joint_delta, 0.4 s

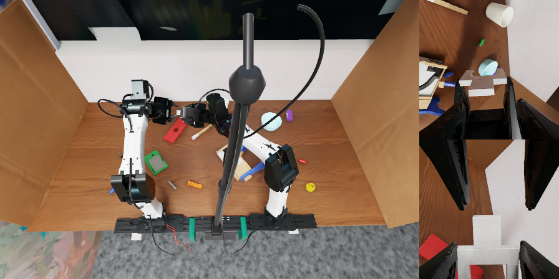R joints 38 105 91 -6 -26 -53, 403 136 309, 42 85 -31, 73 -12 67, 45. L joints 2 92 104 -65 35 -79, 390 171 342, 54 -54 -65, 71 -14 69, 37. Camera -184 42 995, 55 -2 -84, -2 -100 1

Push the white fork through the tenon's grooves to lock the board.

R501502498498505502487 L469503450556468465501
